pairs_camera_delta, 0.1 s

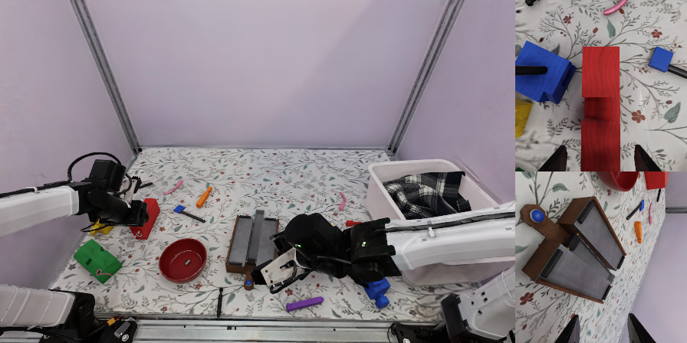R 50 179 590, -50 11 86, -42 -90 -13, 43. L -361 138 725, 2 36 93, 100 2 -3, 58. Camera 649, -1 -77 -64

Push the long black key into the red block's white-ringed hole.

R: rotation rx=-0.1 ry=+0.1 rz=+0.0 grip=+1 | L: position x=+0 y=-8 z=+0 rotation rx=+1.4 ry=-0.1 rz=+0.0 grip=-1
